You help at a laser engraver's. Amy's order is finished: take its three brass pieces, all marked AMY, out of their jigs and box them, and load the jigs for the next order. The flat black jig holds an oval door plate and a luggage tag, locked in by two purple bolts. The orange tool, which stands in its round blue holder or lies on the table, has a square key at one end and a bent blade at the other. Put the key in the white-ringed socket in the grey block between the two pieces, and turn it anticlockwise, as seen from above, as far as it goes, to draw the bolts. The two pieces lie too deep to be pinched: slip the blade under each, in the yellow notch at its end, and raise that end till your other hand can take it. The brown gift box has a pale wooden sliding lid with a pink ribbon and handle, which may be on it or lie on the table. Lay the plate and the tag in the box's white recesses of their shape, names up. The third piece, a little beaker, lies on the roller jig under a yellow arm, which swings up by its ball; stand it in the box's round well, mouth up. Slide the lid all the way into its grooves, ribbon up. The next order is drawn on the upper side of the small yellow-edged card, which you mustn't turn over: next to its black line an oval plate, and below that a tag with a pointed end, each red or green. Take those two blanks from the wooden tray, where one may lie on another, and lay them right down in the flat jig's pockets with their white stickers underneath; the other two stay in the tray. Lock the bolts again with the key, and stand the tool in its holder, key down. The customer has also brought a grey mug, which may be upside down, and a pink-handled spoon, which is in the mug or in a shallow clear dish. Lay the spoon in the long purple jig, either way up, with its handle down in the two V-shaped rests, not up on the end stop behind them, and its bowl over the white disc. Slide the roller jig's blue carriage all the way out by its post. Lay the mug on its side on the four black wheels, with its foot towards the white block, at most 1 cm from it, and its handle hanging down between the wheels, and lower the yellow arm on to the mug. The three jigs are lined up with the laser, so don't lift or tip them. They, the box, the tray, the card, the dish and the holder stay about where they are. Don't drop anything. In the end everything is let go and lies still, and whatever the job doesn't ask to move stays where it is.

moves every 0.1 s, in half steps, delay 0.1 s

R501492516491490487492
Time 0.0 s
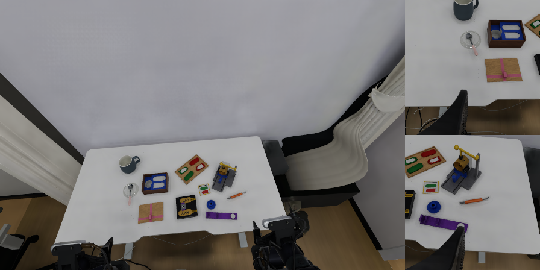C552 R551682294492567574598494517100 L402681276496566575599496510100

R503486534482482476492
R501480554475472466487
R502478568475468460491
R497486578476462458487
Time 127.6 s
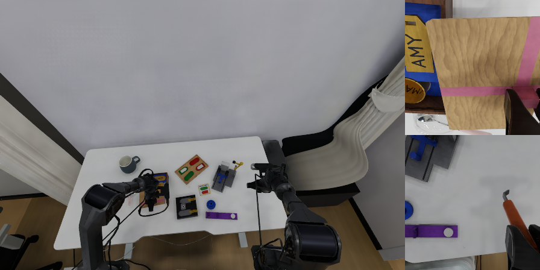C552 R557712335500597525600500500012 L423747332480598497519500402020

L499500492
L501498494
L501498494
L501498494
L500498496
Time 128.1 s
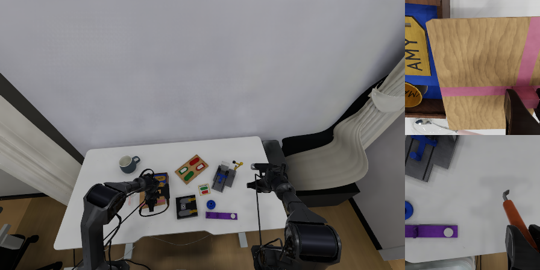C552 R557712335500597525600500500012 L423748331480598495520499402020

hold
hold
hold
hold
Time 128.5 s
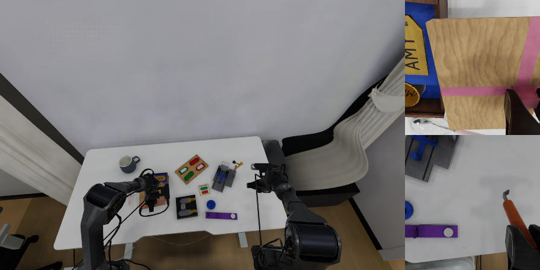C552 R557712335500597525600500500012 L423748331480598494520498402020

L502506500
L504514498502502500490
L504520500
L504522504
L501522506
L499518510
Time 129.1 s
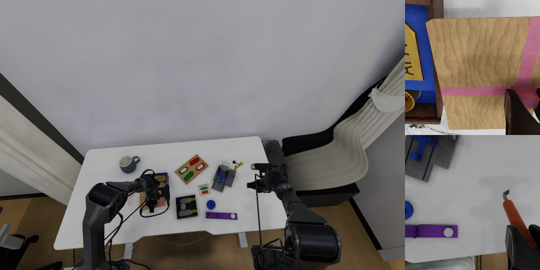C552 R557712335500597525600500500012 L423751330480598493521497402020

L507512513
L513506511
L517506510
L520504506
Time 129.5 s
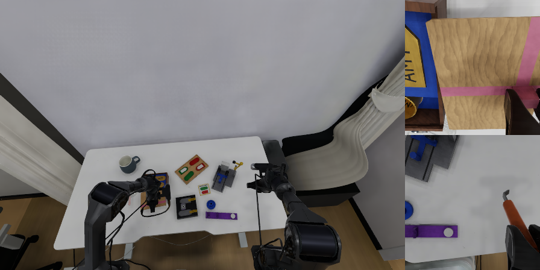C552 R557712335500597525600500500012 L424752331480598494521498402020

L510504505502508500490
L500504502502512500490
L492504501500514502490
L490504503502518502490
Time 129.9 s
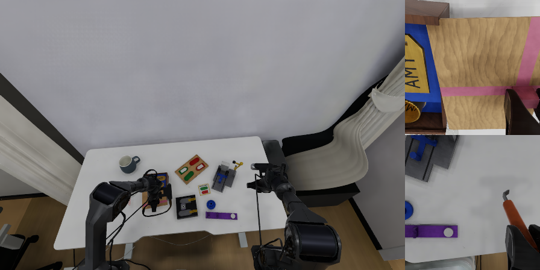C552 R557712335500597525600500500012 L425752332480598495519499402020

L492502501502516500490
L494502501502512500490
L494500499500508500490
L494498499500508500490
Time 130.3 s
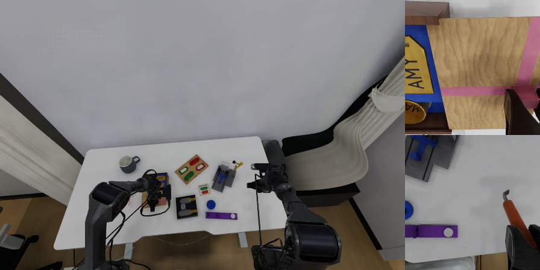C552 R557712335500597525600500500012 L424752333480598496514499401020

L496498502502508500490
L494498503502506500490
L493500507502506500490
L493502509504506500490
L495502512504508500490
L495502516504506500490
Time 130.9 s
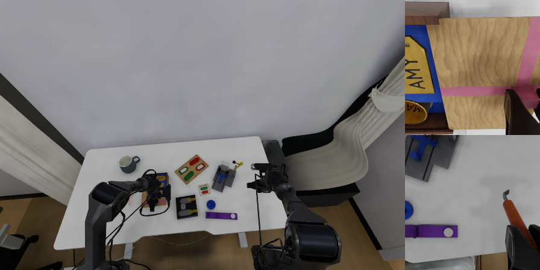C552 R557712335500597525600500500012 L424752333479598496512499401020

L497500514504504500490
L497500512
L497502508
L499502506
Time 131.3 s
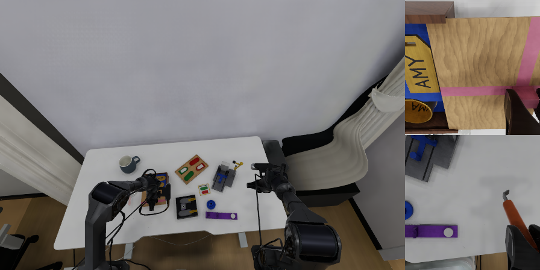C552 R557712335500597525600500500012 L424752334479598497511500401020

L497502506
L499502506
L499502506
hold
hold
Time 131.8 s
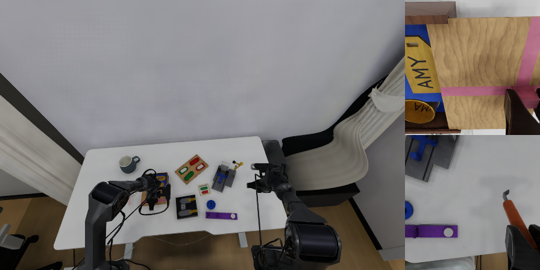C552 R557712335500597525600500500012 L423752335479598498510501400020

hold
hold
L498500518
L497500534
L494498544498502502490
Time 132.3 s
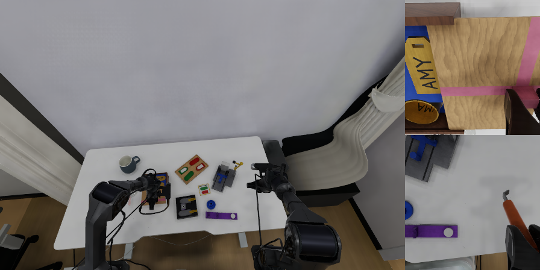C552 R557712335500597525600500500012 L423752337479598500510502401020

L494498542
L495498540
L495498538
L496498542498498500514
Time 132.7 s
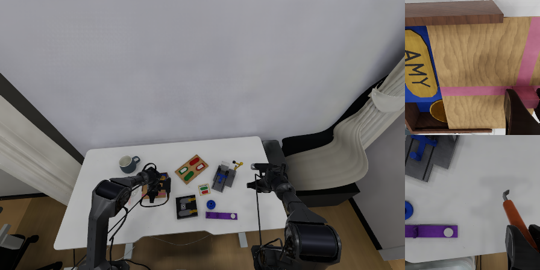C552 R557712335500597525600500500012 L422752345478598500508502400020

L497498540498498500508
L497500536498498500507
L497500532
L498500522
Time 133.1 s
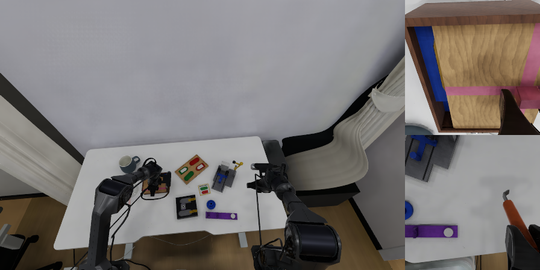C552 R557712335500597525600500500012 L422752353478598501508503400028

L499498514
L499498510
L499498510
L499498510
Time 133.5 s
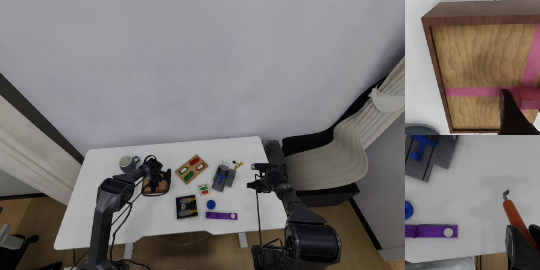C552 R557712335500597525600500500012 L421752356478597500508502400029

L499498508
L499498506
L499498506
L499496506
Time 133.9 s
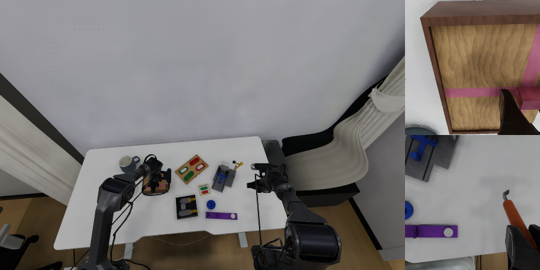C552 R557712335500597525600500500012 L421753356477597498509500400029

L499498506
L499498506
L499498506
L499498506
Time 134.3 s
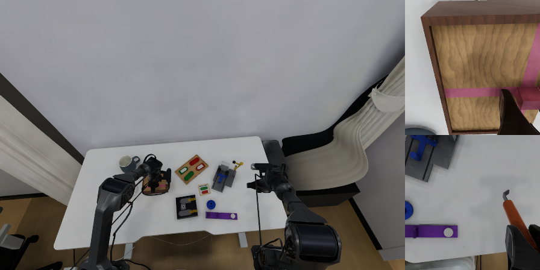C552 R557712335500597525600500500012 L421753357478598497510499400029

L499498506
L500498504
L500498504
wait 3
L506472499
L510444497
L495438488498478500500
L480440478496456502500
L463464469494432501500
L450488450488416503500
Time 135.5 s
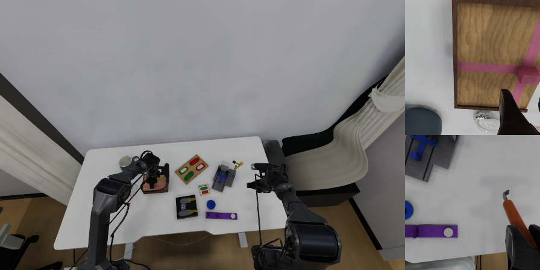C552 R557712335500597525600500500012 L419744359479598498521503402029

L447502441484410501500
L449504441484408501500
L451506440482408500500
L453506440482408500500
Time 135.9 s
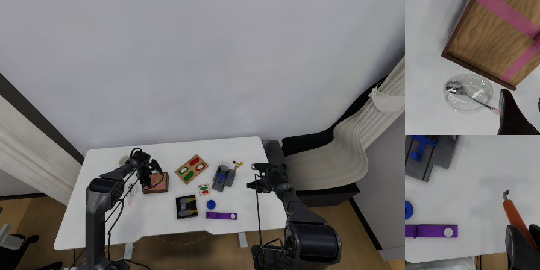C552 R557712335500597525600500500012 L408744355482597487565502424029

L455508440482410500505
L457510440482410498505
L459510438480410498500
L459512434480408498500
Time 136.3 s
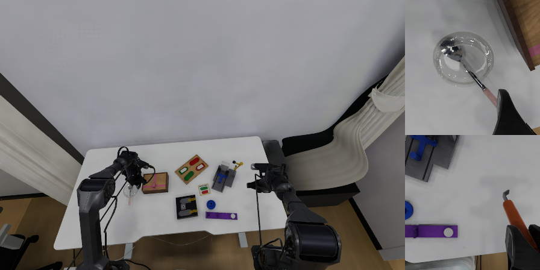C552 R557712335500597525600500500012 L398744350491597478594501465033

L463512435480412498500
L467510437480416496500
L479506446482432496500
L490504453484446495500
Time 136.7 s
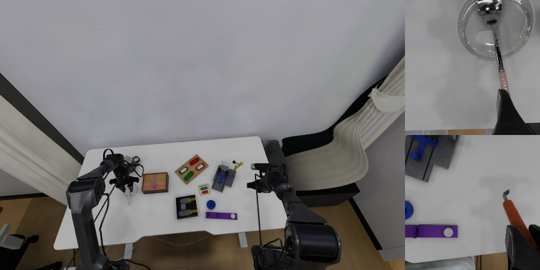C552 R557712335500597525600500500012 L389745345503596473599500513033

L505502460486468495500
L517500467486486495500
L520498474488496495500
L522496474488498495500
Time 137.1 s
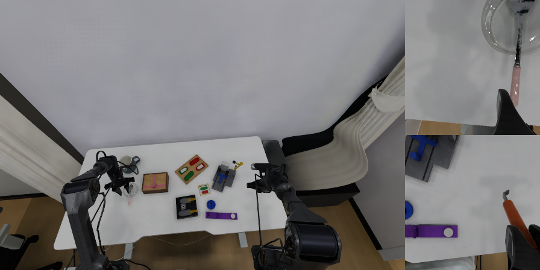C552 R557712335500597525600500500012 L386746342508596472595500530033

L522496474488498495500
L520496474488498495500
L518498477490498495500
L513498485494500497500
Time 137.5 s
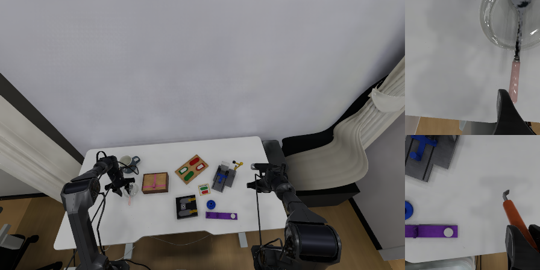C552 R557712335500597525600500500012 L387746341510595470595500531033

L509498493
L504498498
hold
hold
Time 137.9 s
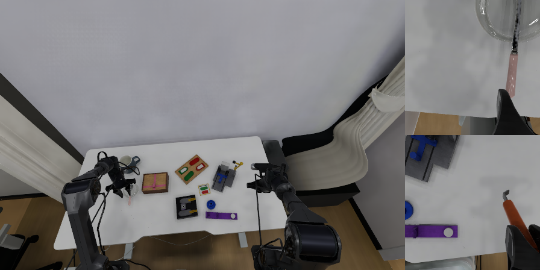C552 R557712335500597525600500500012 L388746339510594468595500531033

hold
L505522492
L511544485
L513554485
L511556489
L507550491
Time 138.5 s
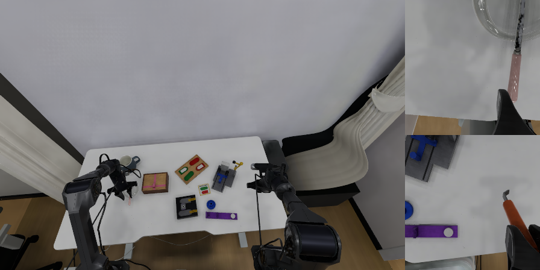C552 R557712335500597525600500500012 L390750337510594468595500531033

L505546492
L502532496
L502522498
L500516500
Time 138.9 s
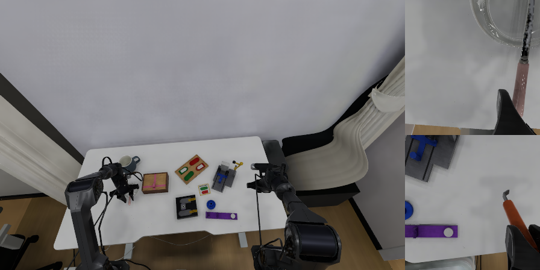C552 R557712335500597525600500500012 L390755335510594468595500531033

L500514500
L500514500
L500514500
L500510500
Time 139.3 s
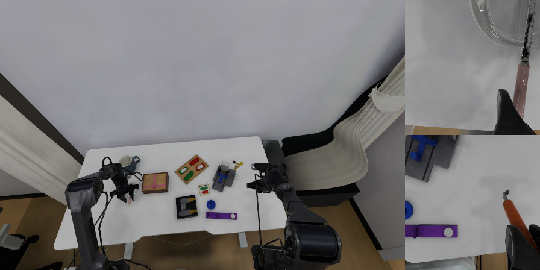C552 R557712335500597525600500500012 L391756335510594468595500531033

L500506500
hold
hold
hold
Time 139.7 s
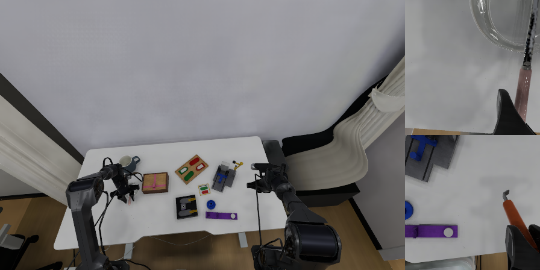C552 R557712335500597525600500500012 L391757336510594468595500531033

hold
L500500500502500500466
L500500500502500500466
L500500500502500500481
L500498500500500500490
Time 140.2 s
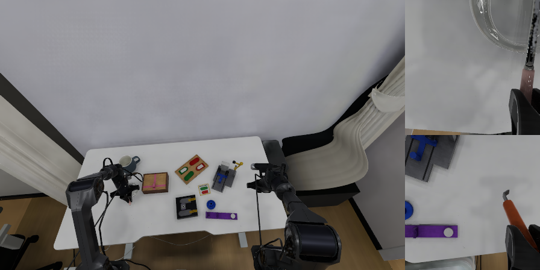C552 R557712335500597525600500500012 L391757335510594469595500531010

L500498500500500500490
L500498500500500500490
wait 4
L503488488
L508476477
L508448477
L505424484
